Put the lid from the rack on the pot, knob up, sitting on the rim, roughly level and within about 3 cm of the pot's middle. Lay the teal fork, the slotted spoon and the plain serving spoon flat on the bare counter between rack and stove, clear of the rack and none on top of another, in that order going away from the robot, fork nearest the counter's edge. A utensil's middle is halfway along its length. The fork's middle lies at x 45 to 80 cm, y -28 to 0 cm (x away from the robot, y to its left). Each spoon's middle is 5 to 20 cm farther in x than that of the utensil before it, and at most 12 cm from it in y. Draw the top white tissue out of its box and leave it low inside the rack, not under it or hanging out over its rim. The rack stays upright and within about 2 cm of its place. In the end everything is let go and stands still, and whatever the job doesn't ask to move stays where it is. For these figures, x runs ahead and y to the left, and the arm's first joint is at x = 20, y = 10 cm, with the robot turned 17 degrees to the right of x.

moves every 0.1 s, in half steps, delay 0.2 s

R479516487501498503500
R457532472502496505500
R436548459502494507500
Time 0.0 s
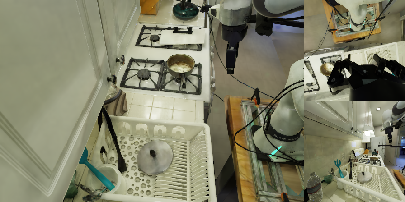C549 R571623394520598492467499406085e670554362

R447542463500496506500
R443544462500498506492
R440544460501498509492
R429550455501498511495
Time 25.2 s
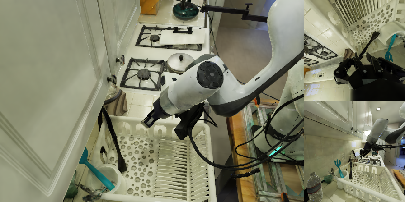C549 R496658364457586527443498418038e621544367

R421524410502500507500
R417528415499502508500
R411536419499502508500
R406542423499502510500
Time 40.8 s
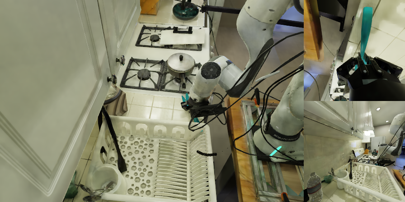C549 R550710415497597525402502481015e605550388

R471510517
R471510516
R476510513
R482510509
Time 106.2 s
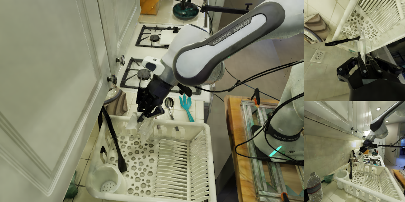C549 R488652359451582470553501415014e619545367

R491578476508500482490
R490580473508502482490
R489588469509502480490
R491574471506502483490
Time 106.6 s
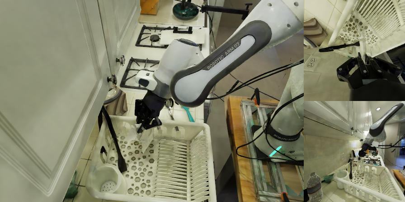C549 R488664355459588475555501416014e610546369

R490576467506504483490
R490578463508504484490
R490582463508504482490
R490586456509504480490
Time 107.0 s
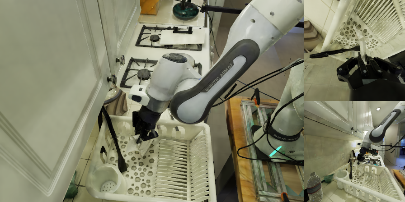C549 R487675350467592480555501416014e601550372

R490582456508504482490
R490574461508504482490
R494552475505504485490
R496542482505504485490
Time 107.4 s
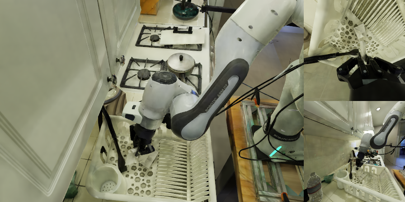C549 R485686343474595485555501416014e591554371

R499534489505504485490
R501532490507504486490
R505528491505504487490
R507526492505504487490
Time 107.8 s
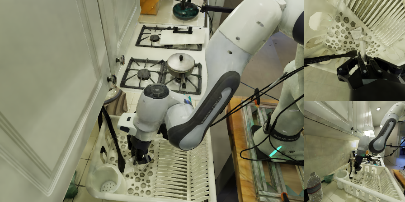C549 R484692339478597487554501416014e585558369

R508524496504504489490
R507522498504504489490
R507520498504504489490
R508520496504504489490
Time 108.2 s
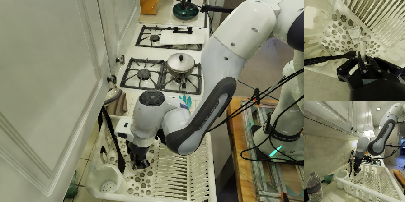C549 R483695337481597488553501415014e582560367

R506516500503502491490
R508510503503502491490
R509506505503502492490
R510504508503502492490
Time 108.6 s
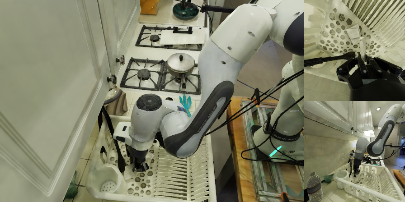C549 R483698335483598489553500415014e580561367

R510502508503502492490
R510502508503502492490
R508502507502502494490
R507502504
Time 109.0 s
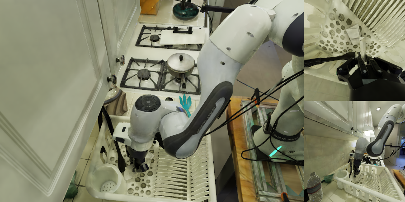C549 R483698335484598490553500415014e580562366

R505502504
hold
hold
hold
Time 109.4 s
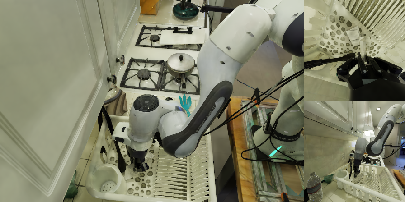C549 R484698336486599491552499415014e580562366

hold
R500500500500500500540
R500500500500500500540
R500500500500500500540
R500500500500500500540
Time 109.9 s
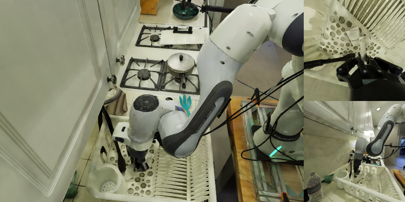C549 R484698336486599491552499415019e580562366

R500500500500500500532
R500500500500500500524
R500500500500500500516
R500500500500500500508
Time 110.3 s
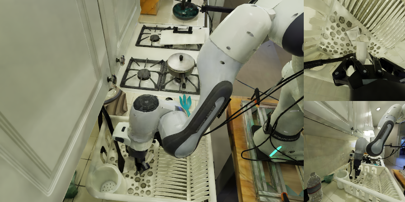C549 R484698336486599491552499415052e580562366

hold
hold
hold
R500500500
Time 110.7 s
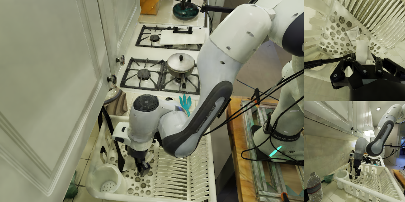C549 R484698336486599491552499415064e580562366

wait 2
R500500500
R513464498
R527428496
R539390503
R552360507
R567348525499504502500
R577348541497506501500
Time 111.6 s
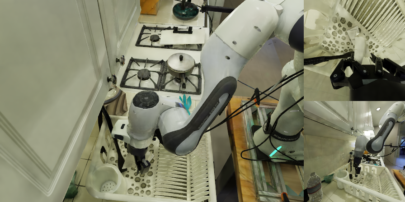C549 R484694336486599491553500415064e582560366

R582364568497514501507
R584382588497520501507
R578408594497524501512
R572428592497528501507
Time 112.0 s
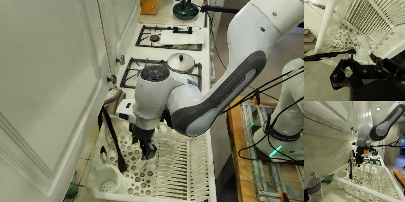C549 R489673340485599492549501413066e599550368

R563444583497528501505
R552462558497522501500
R544468545496518501507
R540472537496516501507
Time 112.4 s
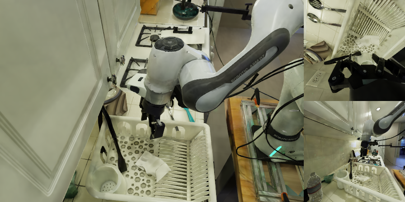C549 R497661354484599495537501407078e614546369

R535474533496516501505
R532476530497514501500
R530478525497512501500
R527482520497510501500
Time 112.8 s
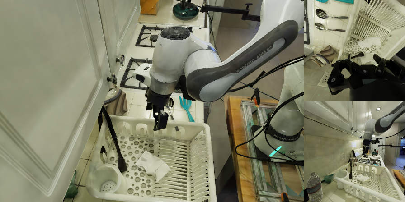C549 R501656361484599496528501404085e620544370

R525484519497510501500
R523484519497508501500
R523486519497508501500
R523486519497508501500
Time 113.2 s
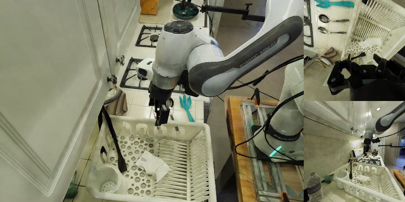C549 R502654364484599497523501403085e623544370

R521488513497506501500
R518492508
R516494503
R516496501
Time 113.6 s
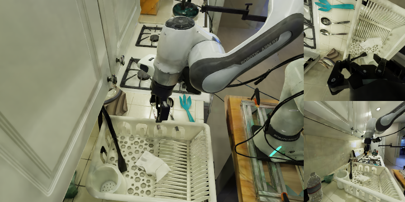C549 R503653367484599497520501402085e624544370

R515496501
R515496501
R513496500
R511496499
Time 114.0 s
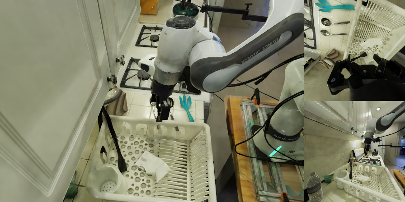C549 R504652367484599497520501402085e625544370

R505498498
hold
hold
R496502499
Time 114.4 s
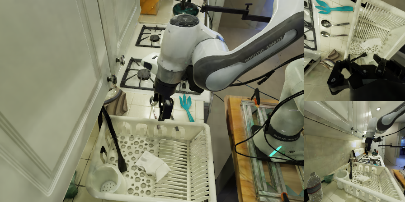C549 R506652367484599497518500402085e627544369

R496502501
R496502501
R496502501
R496502501
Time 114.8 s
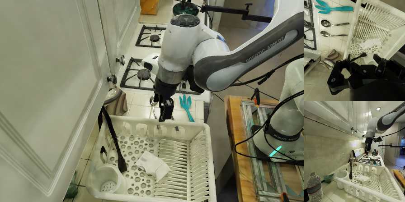C549 R506652367484599497519500402085e627544369

R496502501
R496502501
R496502501
R496502501
R496502501
R496502499
R496502499
R496502499
R496500499
R496500499
hold
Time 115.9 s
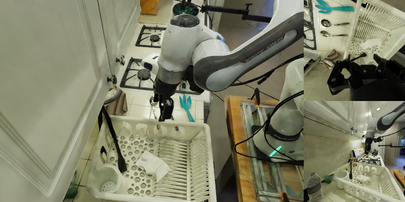C549 R506652367484599497520500402085e627544369

hold
hold
hold
hold
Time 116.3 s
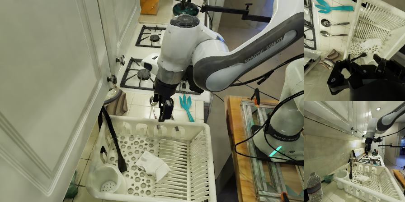C549 R506652367484599497520500402085e627544369

done
